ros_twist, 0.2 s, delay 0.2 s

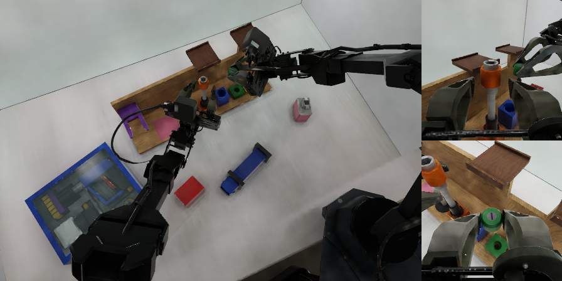R 504 -260 127, 64 48 -60, 60 -80 0, 27. L 500 -163 137, 65 -76 -2, -76 -65 -1, 48. Camera 153 15 763, 31 -17 -94, -51 -86 -1

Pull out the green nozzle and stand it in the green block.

right_twist: {linear: {x: -0.003, y: -0.020, z: -0.051}, angular: {x: 0.00, y: 0.00, z: 0.00}}
right_gripper: {position: 0.000}
left_twist: {linear: {x: 0.000, y: 0.000, z: 0.002}, angular: {x: 0.00, y: 0.00, z: 0.00}}
left_gripper: {position: 0.048}
